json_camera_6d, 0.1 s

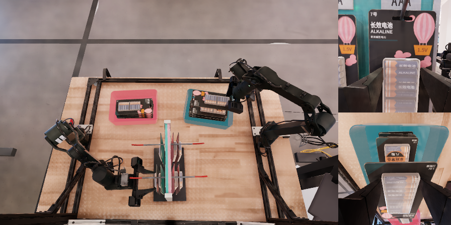R 279 -57 983, -32 36 88, -17 89 -42, 50. L -56 257 771, 97 -11 -20, 1 90 -44, 50. Camera 1026, -1 -42 -91
{"right": {"position": [0.279, -0.057, 0.983], "rotation": [0.934, 0.279, 0.224, -0.165, 0.892, -0.421], "gripper": 0.050}, "left": {"position": [-0.056, 0.257, 0.771], "rotation": [-0.234, -0.424, -0.875, 0.014, 0.899, -0.439], "gripper": 0.050}}

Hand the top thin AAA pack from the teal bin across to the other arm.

{"right": {"position": [0.278, -0.059, 0.982], "rotation": [0.932, 0.283, 0.228, -0.169, 0.892, -0.419], "gripper": 0.008}, "left": {"position": [-0.056, 0.257, 0.771], "rotation": [-0.235, -0.423, -0.875, 0.014, 0.899, -0.438], "gripper": 0.009}}
